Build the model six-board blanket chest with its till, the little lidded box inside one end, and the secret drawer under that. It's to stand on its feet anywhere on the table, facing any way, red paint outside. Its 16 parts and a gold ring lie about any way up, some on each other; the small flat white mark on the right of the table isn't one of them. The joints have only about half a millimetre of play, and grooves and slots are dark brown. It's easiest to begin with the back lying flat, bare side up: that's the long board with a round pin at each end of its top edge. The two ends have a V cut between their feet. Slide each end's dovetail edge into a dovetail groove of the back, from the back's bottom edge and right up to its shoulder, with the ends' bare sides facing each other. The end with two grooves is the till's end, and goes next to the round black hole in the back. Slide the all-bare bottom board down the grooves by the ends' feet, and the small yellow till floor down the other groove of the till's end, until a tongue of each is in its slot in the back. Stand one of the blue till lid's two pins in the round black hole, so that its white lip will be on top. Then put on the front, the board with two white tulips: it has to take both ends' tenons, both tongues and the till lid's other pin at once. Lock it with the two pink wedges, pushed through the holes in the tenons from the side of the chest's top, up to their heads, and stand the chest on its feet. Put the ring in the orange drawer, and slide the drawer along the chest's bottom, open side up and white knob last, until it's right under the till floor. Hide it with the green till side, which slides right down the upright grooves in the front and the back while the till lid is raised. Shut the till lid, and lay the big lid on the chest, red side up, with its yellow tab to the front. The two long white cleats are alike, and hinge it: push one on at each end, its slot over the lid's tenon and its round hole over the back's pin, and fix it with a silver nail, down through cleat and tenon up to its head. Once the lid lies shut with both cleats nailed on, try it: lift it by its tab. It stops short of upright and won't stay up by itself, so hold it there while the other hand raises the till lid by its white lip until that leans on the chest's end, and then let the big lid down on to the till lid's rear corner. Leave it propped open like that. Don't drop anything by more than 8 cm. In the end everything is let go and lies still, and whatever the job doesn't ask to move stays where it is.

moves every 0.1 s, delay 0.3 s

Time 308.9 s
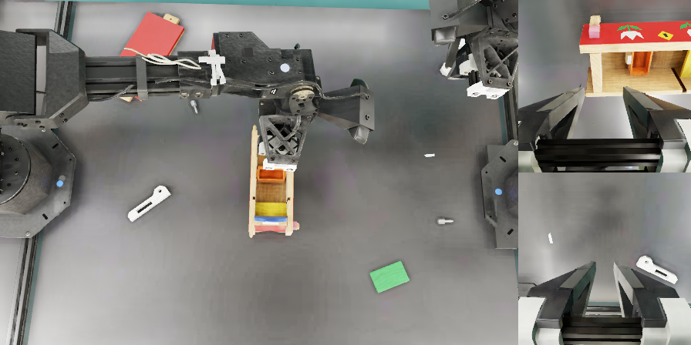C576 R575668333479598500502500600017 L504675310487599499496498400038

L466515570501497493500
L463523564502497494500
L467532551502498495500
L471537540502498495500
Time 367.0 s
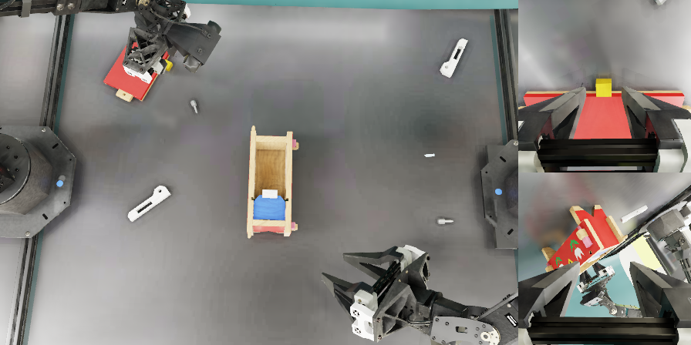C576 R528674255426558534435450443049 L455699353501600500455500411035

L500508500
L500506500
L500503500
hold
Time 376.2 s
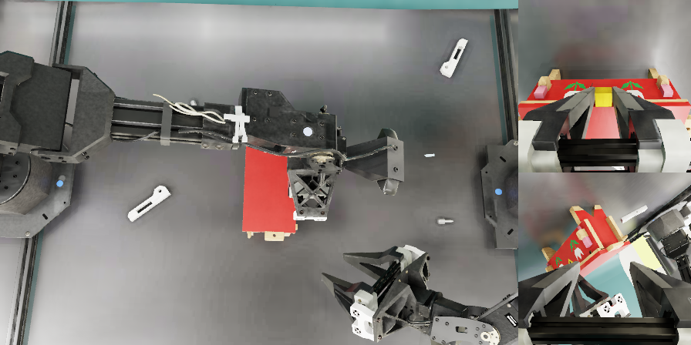C576 R528674255426558534435450443049 L517682291499600500496500400016

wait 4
L497500502
L495500502
L495500502500500500517
L496500502500500501517
L497498502500500501513
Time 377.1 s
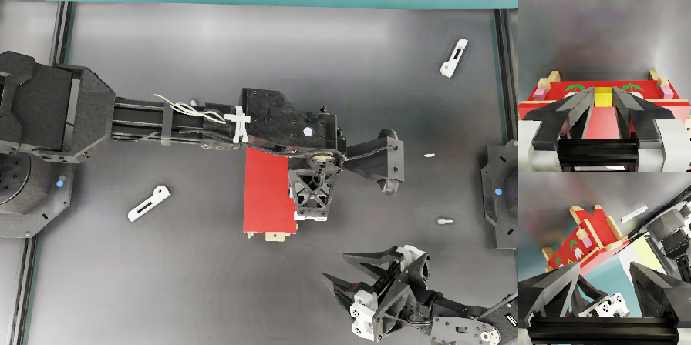C576 R528674255426558534435450443049 L518682291499600500497500400016

L499497501
L499497501
L499497500
L500497501
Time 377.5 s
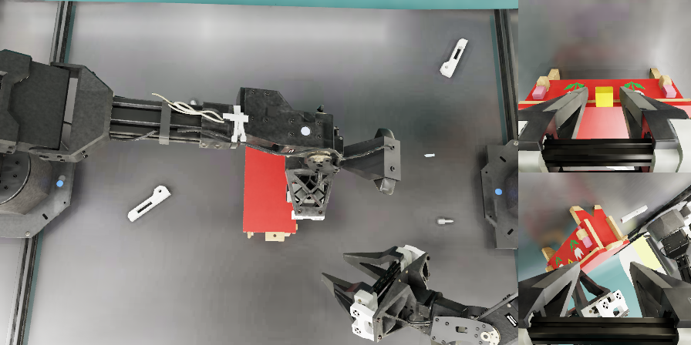C576 R528674255426558534435450443049 L517683291498600500497500400031

L500484500
L499471500
L501460500
L502452500
L502455500500500497500
L503461500500500496500
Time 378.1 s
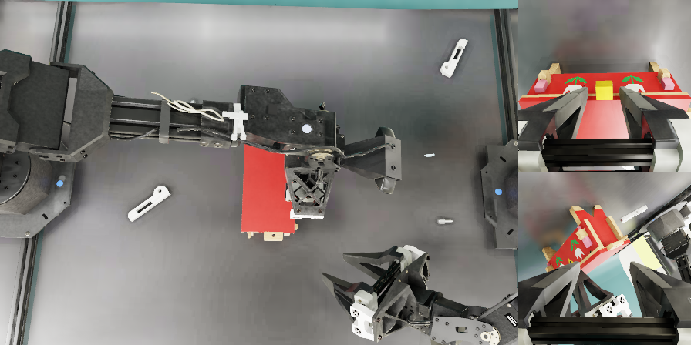C576 R528674255426558534435450443049 L516681291496600500496500400031

L503473500500500497500
L503482500500500497500
L502488500500500497500
L502490500500500497500
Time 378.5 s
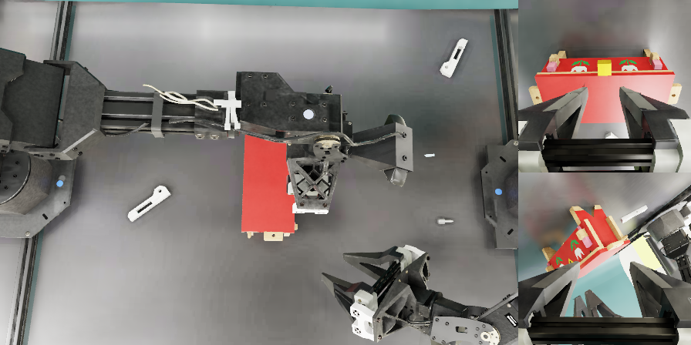C576 R528674255426558534435450443049 L516669291496600500496500400031

L502491500500500497500
L502491500500500497500
L502491500
L490491500499510499500
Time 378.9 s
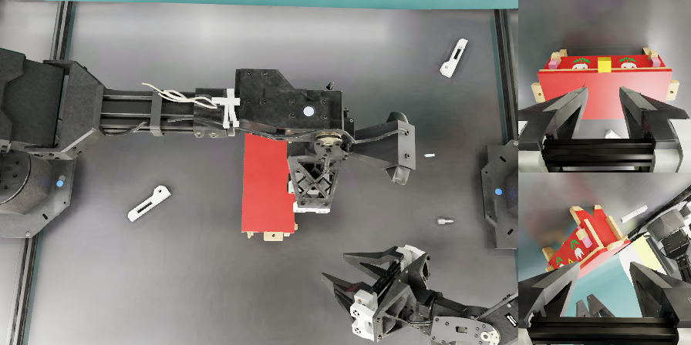C576 R528674255426558534435450443049 L516667291496600500496500400031

L480489499498521500500
L460488499497536503500
L447489498496546504500
L438492497495550504500
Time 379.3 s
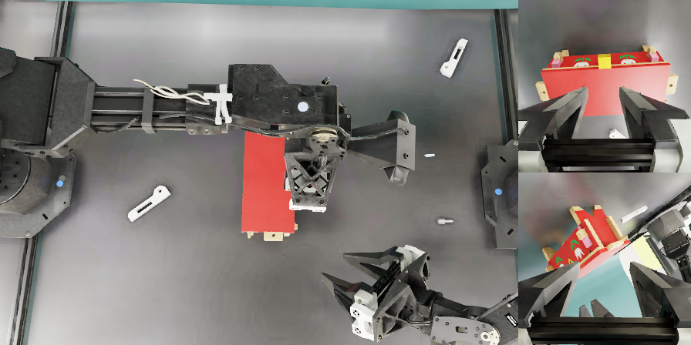C576 R528674255426558534435450443049 L515664291499600499488499401031

L434496496494551504500
L434506495493552504500
L436514495493552503500
L444532494492552503500
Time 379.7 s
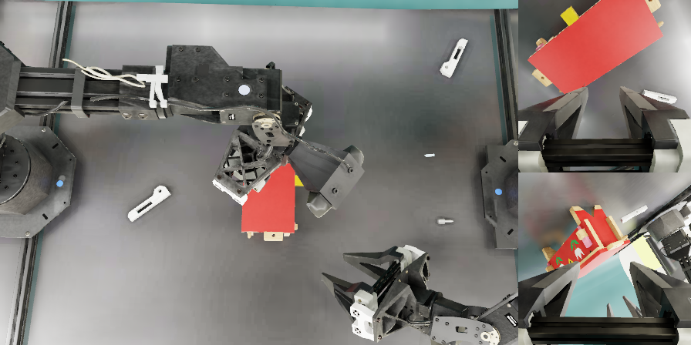C576 R528674255426558534435450443049 L497658291495600496434494425031

L452544493491552503500
L458558493490551503500
L461564493490551503500
L458566493490549502500
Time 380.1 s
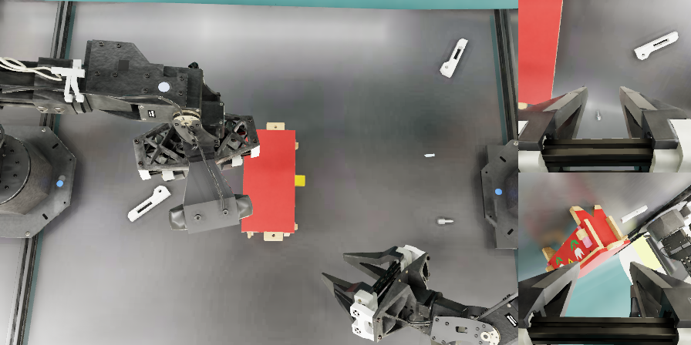C576 R528674255426558534435450443049 L477661290491599492401490486031

L455564492489548502500
L458555493490541502500
L460548495492533503500
L469539495495519504500
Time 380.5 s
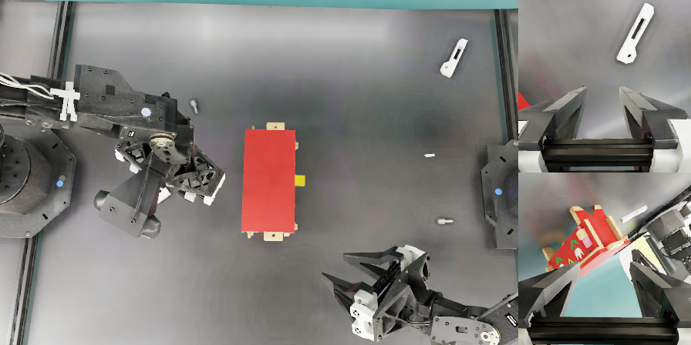C576 R528674255426558534435450443049 L464680288487598488415495552031

L477533495497508505500
L484524496499502506500
L486518497499500507500
L487514497499500507500
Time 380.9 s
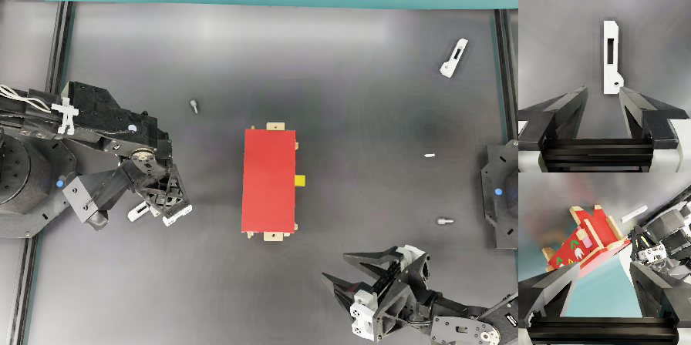C576 R528674255426558534435450443049 L455692287485598485440503580031

L487514497500500507500
L487514497500500507500
L487514498500500507500
L490509498500500505500
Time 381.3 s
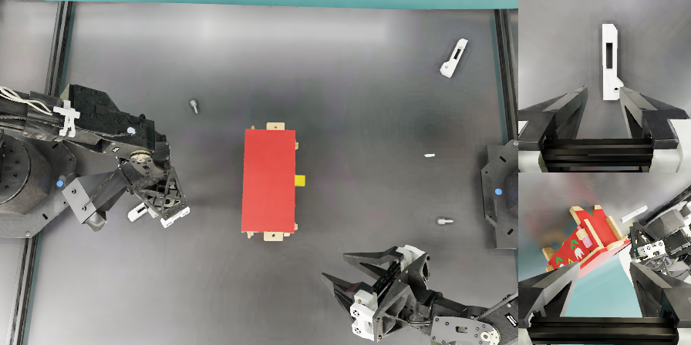C576 R528674255426558534435450443049 L454694287486598485440504580031

L494505498500500503500
L497502498
L498501498
hold
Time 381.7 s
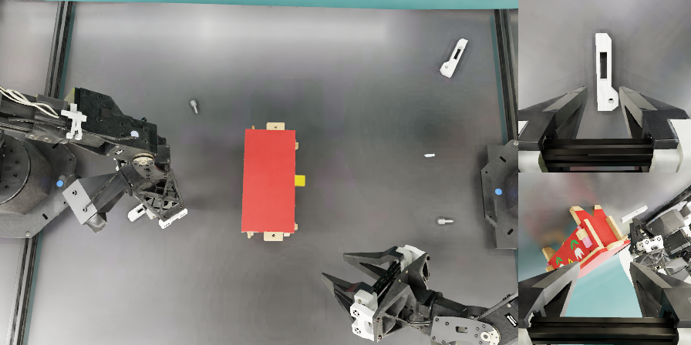C576 R528674255426558534435450443049 L452697286481597485440501580031

hold
hold
hold
L499503500
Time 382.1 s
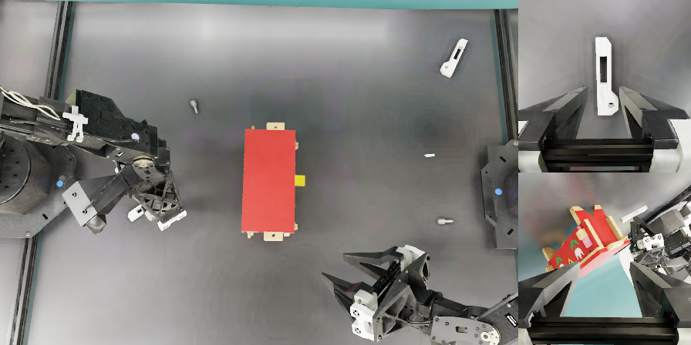C576 R528674255426558534435450443049 L451698286480597485440500580031

L498506499
L499506499
L499507499
L500507499
L500506499
L499507499
L500508499
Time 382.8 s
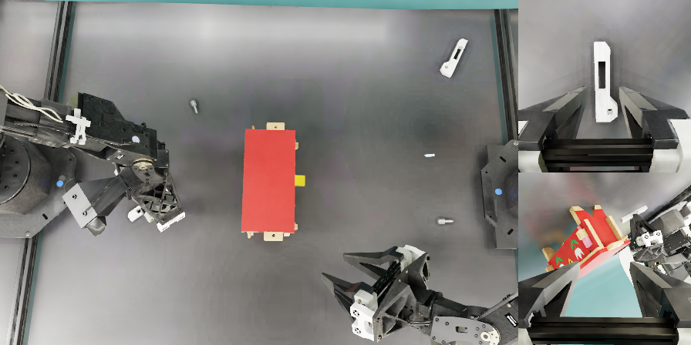C576 R528674255426558534435450443049 L450700286480597485440500580031

L500506498
L501503499
hold
hold
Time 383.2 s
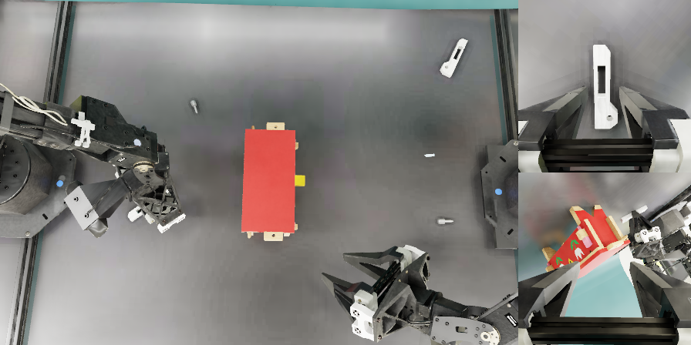C576 R528674255426558534435450443049 L450702285480597485440500580031

hold
L500500500499501500469
L500500500499501500469
L500500500500500500483
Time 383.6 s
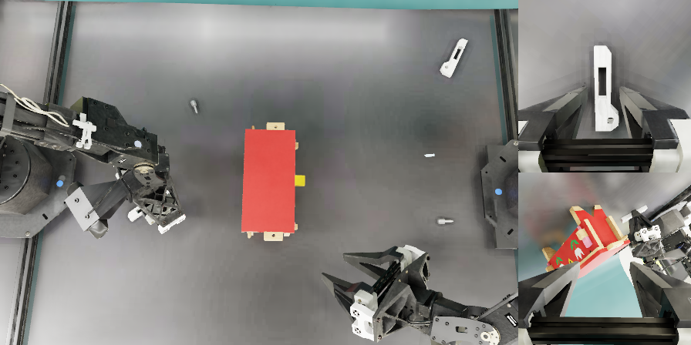C576 R528674255426558534435450443049 L450703285480597485440500580031

L500500501500500500487
L500500501500500500487
L500500501500500500487
hold
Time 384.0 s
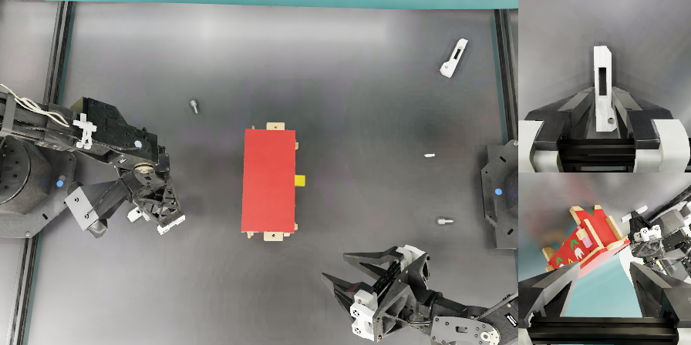C576 R528674255426558534435450443049 L450703285480597485441500580014

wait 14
R494491509497508500460 L499490498503498503490
R488483518493516499460 L500481496506496505490
R479476533486528497463 L500475489518489510490
R476475543480537495483 L502473482529483512490
R474481547474542495500 L504471479539480508490
R475489546472543494500 L507469480544480503490
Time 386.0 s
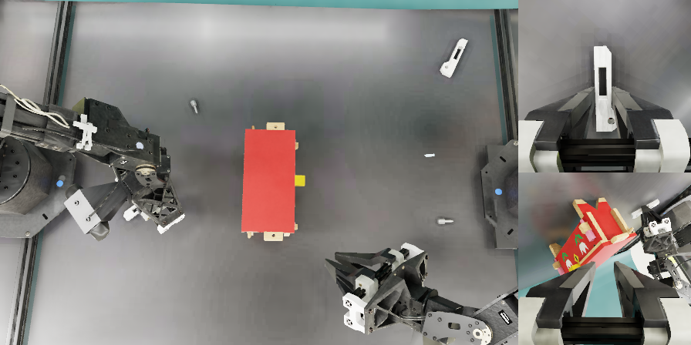C576 R526672259432561540427449454010 L448700285473596489436491576014

R474497544470542495500 L511466481546480493490
R473501540468540496500 L513464479546481486490
R471505537468537499500 L516464478543482477490
R470507534468534501500 L519465478541484471490
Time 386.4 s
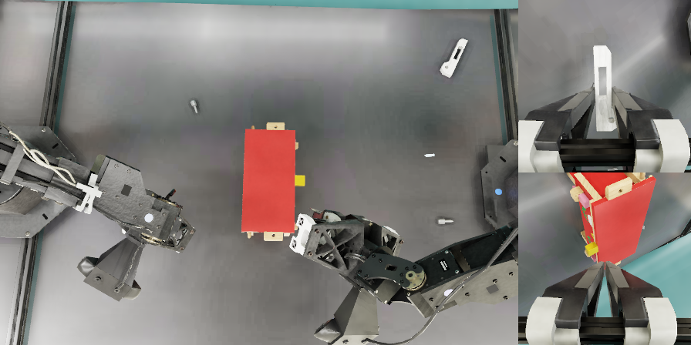C576 R518666276459578547415449512000 L448691279462589526420455540014

R473513528473527503500 L524468479538486465490
R476517523477522504500 L528471480535488461490
R483517511486513504500 L531475479532490457490
R489515503493506504500 L533476477529491455490
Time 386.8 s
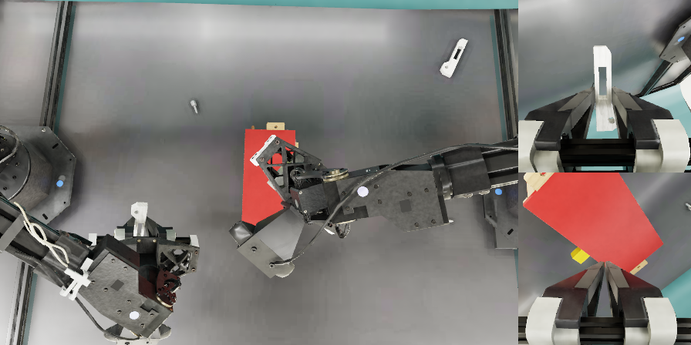C576 R509670290480594529431466563000 L453680273473573563405470494014

R493507497497502503500 L532476474526494452490
R497502497 L530476471523496449490
R499500498 L526477467520499447490
R499499498 L524476463517501446490
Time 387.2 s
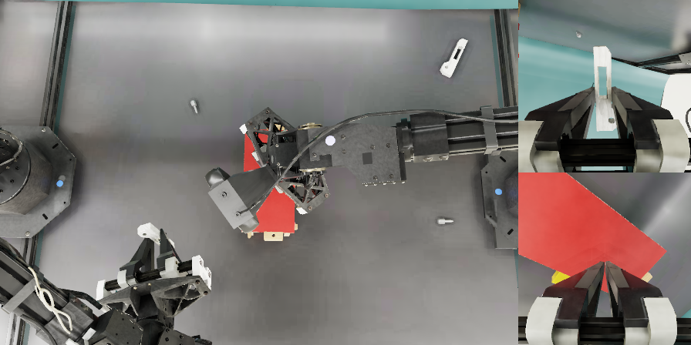C576 R504676296481597517443474578000 L462673267493550586406527477014

R499499498 L524480462514503445490
R499499498 L526483462511505444490
R499499498 L540499473508507451490
L553512484505507458490
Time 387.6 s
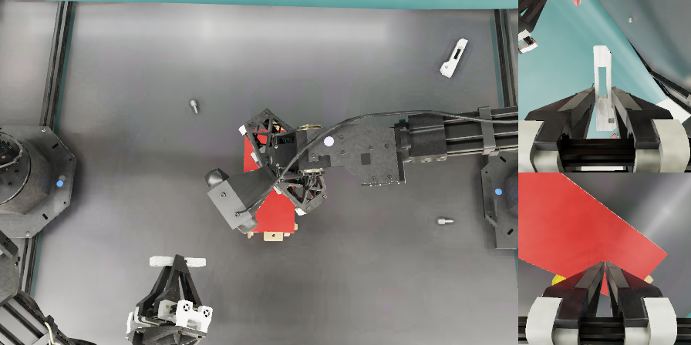C576 R504677295480597517443475578000 L470668259511527596436575487014

L560523504502505473490
L563528521500503486490
L552522529499501493490
L540514529498501494490
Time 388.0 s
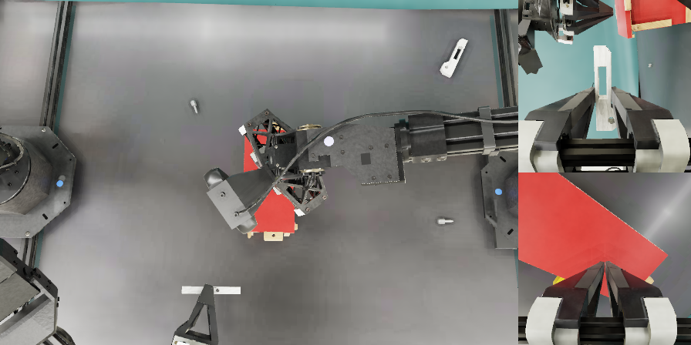C576 R504677295480597516443475579000 L484672249527502596490600501014

L524502523498502494490
L512494517498503494490
L506489508499502495490
L504486501499502495490
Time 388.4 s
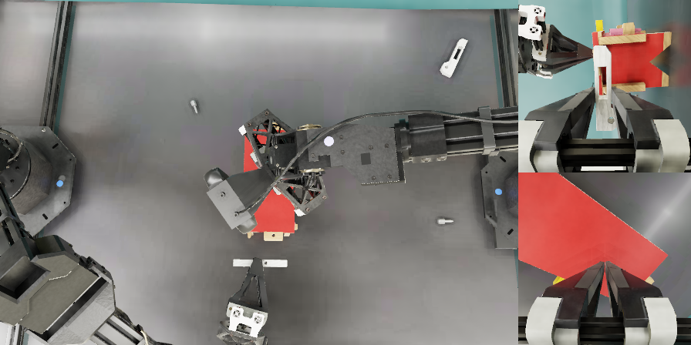C576 R504677295480597516443475579000 L500683260527500596495600501014

L504486500498501495490
L503486500498501496490
L503487500498501496490
L503486500498501496490
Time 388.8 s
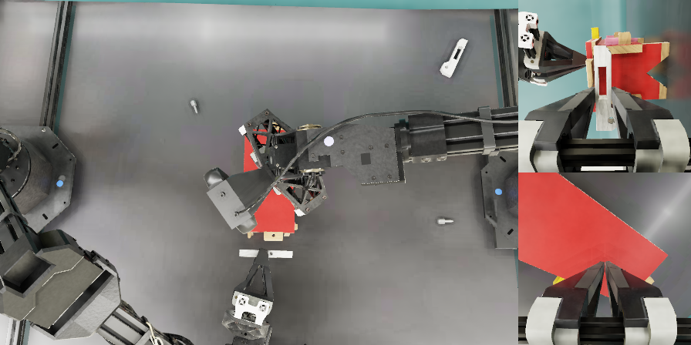C576 R504677295480597516443475579000 L501684262528500596496600502014

L503487500498501496490
L503488499499501496490
L502491498499501497490
L500496498
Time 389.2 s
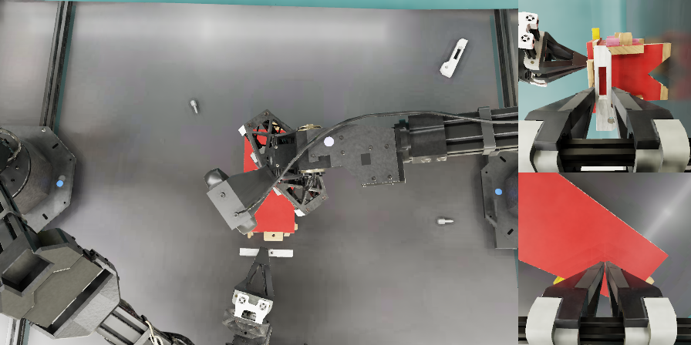C576 R504677295480597516443475579000 L502683263529500596496600501014

L500497499
hold
hold
hold
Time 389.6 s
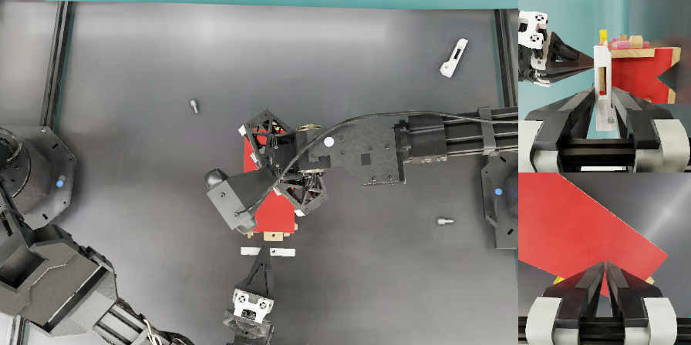C576 R504677295480597516443475579000 L502681263529500596499600500014

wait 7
R500502500 L500500502
R500505501 L499500505
R499507501 L499500507
R499508500 L500500508
R500509500 L500500506
R500512500 L501500505
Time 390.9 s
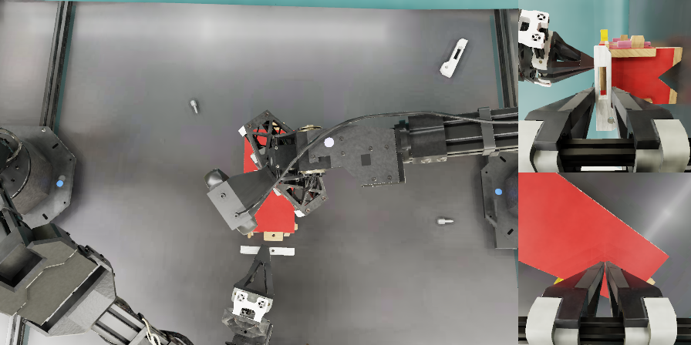C576 R504677295479596516444475579000 L502681264530500595499600500014

R500512500500499499500 L501500503
R500513500 L501500503
R501512500 L501501503
R501511500 L501500504
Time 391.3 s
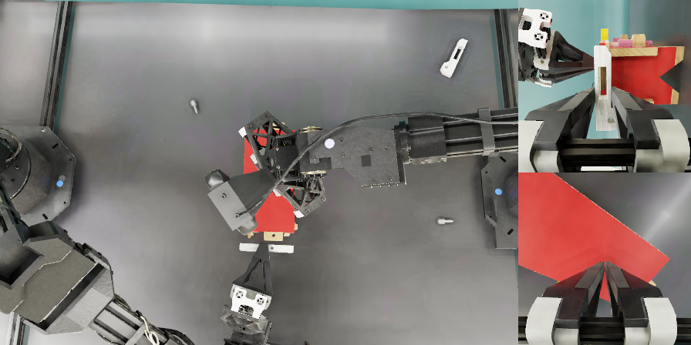C576 R503678295478596516444474579000 L502681264530500595499600500014

R501509501 L501500503
R501509501 L501500502
R501509501
R501509501
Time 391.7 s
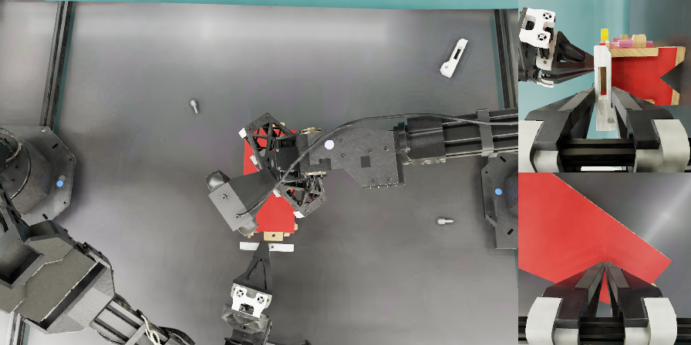C576 R503679294478596516444474579000 L502681265530500595499600500014

R501507501
R501505501
R501505500
R501505501
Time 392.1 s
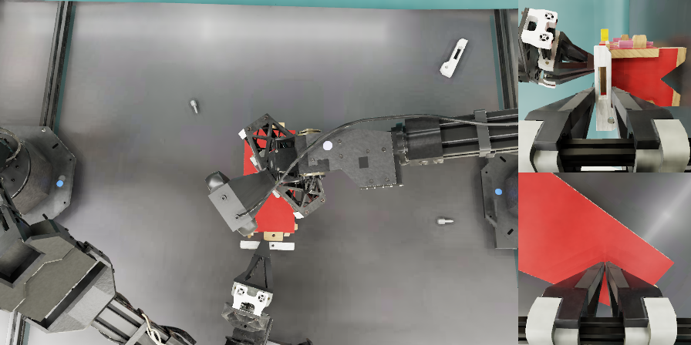C576 R503680294478596516444474578000 L502681265529500596499600500014

R501505500
R501507501
R501509500
R501509500
R501508500
R501508500
R502509500
R502509500
R502509500
R502508501
R502508501
R502508500
R502508501
R502508500
R502509500 L500500501
R502509500 L500500502
R502508500 L500500502
R502509500 L500500503
R502509500 L500500503
R502509501 L500499504
R503509500 L499499505
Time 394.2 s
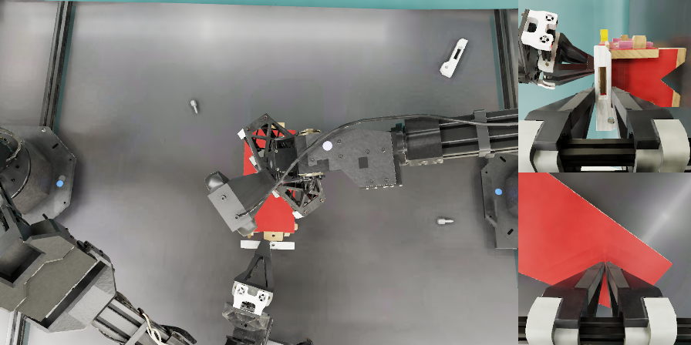C576 R503680295478596516444474578000 L502681266529500596499600500014

R503509501 L500499507
R502509501 L500499508
R502509500 L500500509
R502508501 L500500510
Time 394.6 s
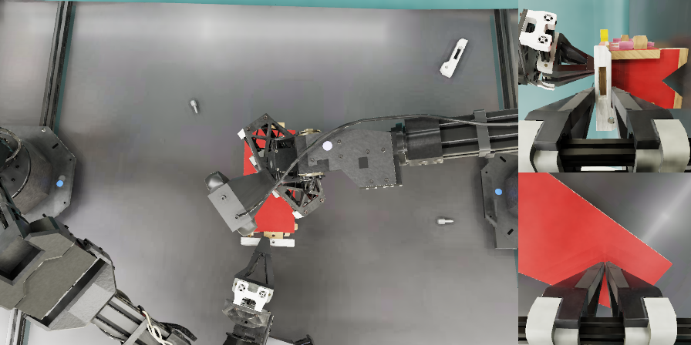C576 R503680295478596516444474578000 L502681267529501596499600500014

R502509501 L500499511
R502509500 L500500510
R502509501 L500500507
R503509500 L500500506
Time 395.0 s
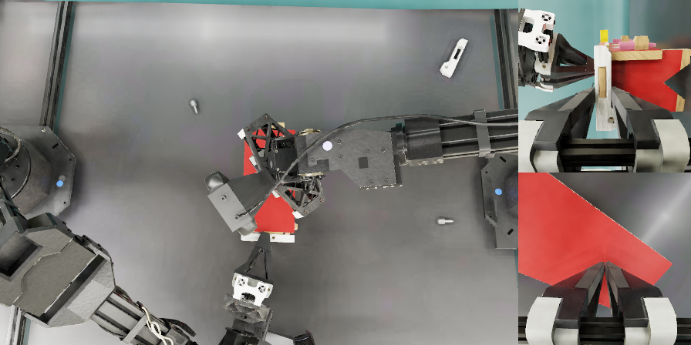C576 R503680295478596516444474578000 L502681269530501595499600500014

R503509499 L500500506
R503509499 L500500507
R503509500 L500500507
R502508499 L500500506
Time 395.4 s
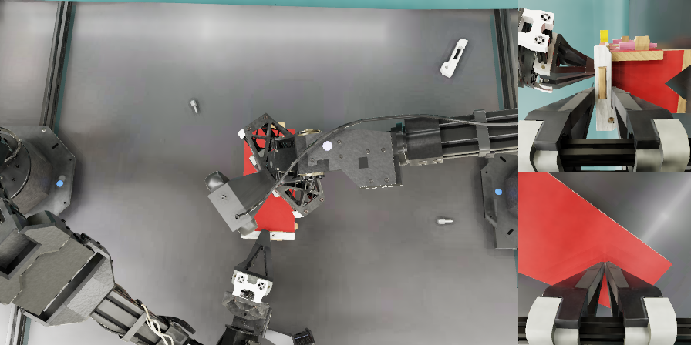C576 R503680295478596516443473578000 L502681269531501595499600500014

R502508499 L500500506
R502508499 L501500504
R502508499 L501499504
R502508499 L501500504
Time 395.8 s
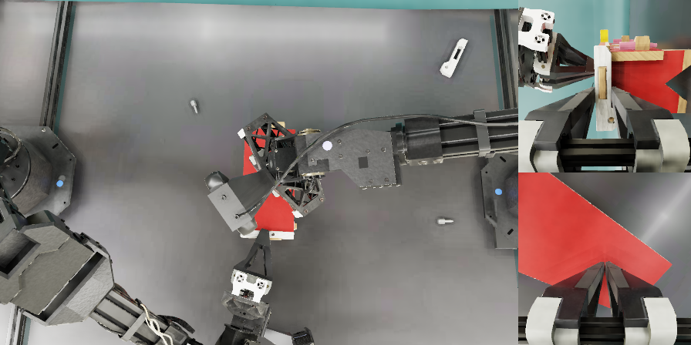C576 R503680295477596516444473578000 L502681270531500595499600500014

R503502499 L501500504501499500514
R503496499 L501501504501499500505
R503489499500500498535 L501500504500498500521
R501482500500500498535 L499501497500500500516
R502478504500499500525 L498501493500501500510
R504476508500499500507 L499501492
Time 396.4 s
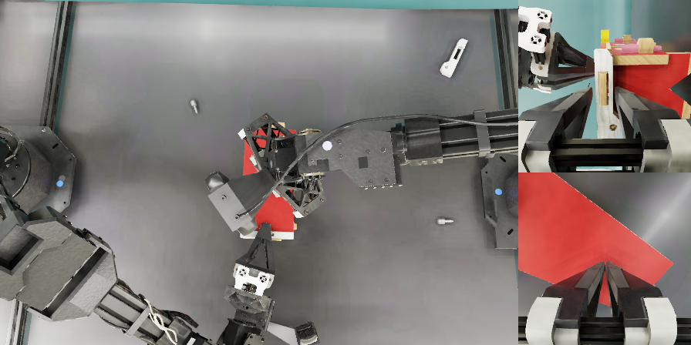C576 R503680295479596516443474578004 L503680273528500596500600500024

R508474515500499501500 L498502491500502500500
R511472522500499501500 L498502490499503500500
R519472531500499499500 L497502488
R527475535500499497500 L497502487
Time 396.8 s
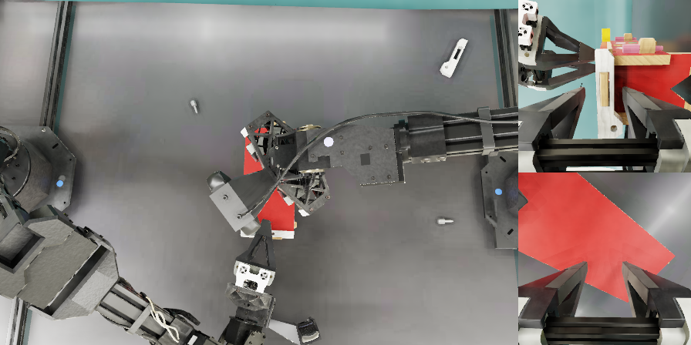C576 R506677295483597516441477577034 L503680273528500596500600500036

R540474542499498496500 L496501486
R549473546498496495500 L495501483
R557479553497495493500 L494501480
R560488555496494492500 L494503477
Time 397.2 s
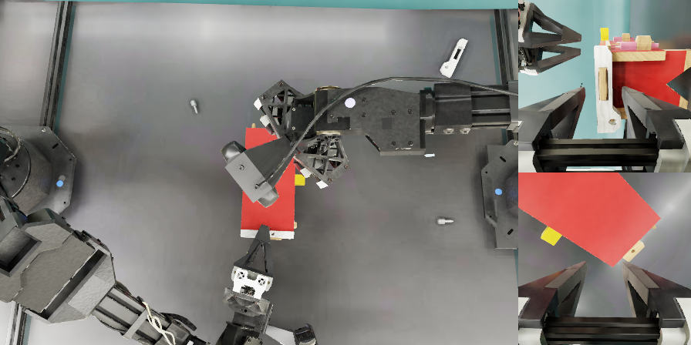C576 R513670305486598516437479575034 L502680270529501596500600499036

R559503557494494493500 L495505483
R557513557492493493500 L496507490
R555523554491493495500 L498507495
R555528552490493496500 L499507496
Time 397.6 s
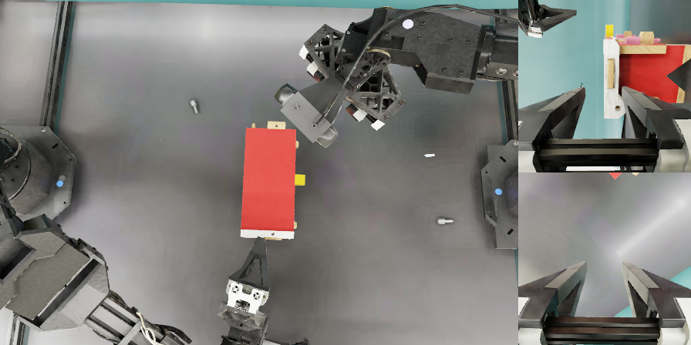C576 R532665323494599511429488569034 L500679265529501596501600498036

R557532546489493499500 L499508496
R560535543488493500500 L499506497
R564537536488494502500 L499503497
R567536530488494503500 L500501498
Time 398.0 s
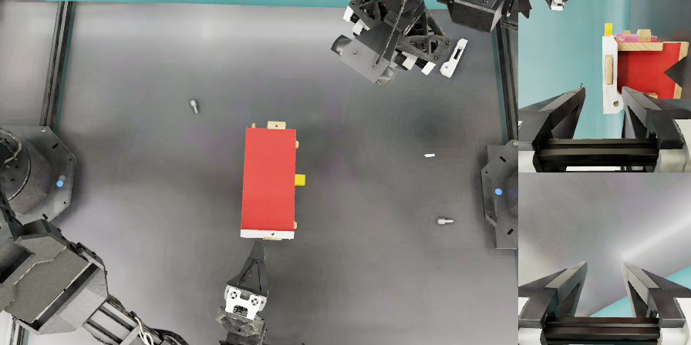C576 R552673342499600500420499561034 L500679264530501596501600499036

R567534522489495505500
R565532515490496507500
R554527508492497507500
R545525502493498507500
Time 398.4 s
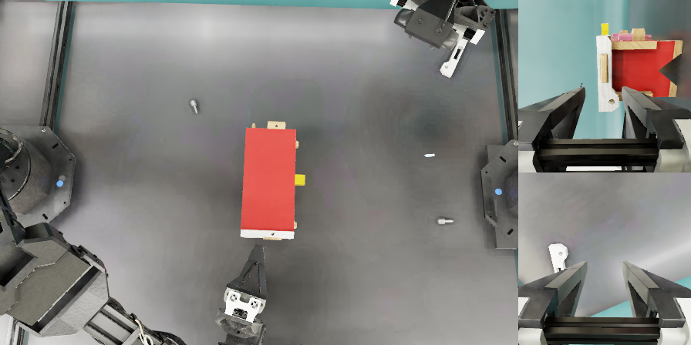C576 R574684355497599488414504551034 L500680263530501595500600499036

R525523496495499504500
R511522494497501502500
R502514494
R501507496
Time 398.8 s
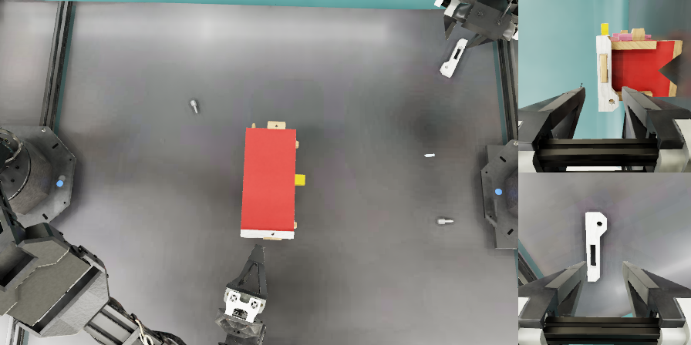C576 R592693359490597480411500546034 L500680263530501595500600499036

R501504496
R502503495
R502503496
R501502497
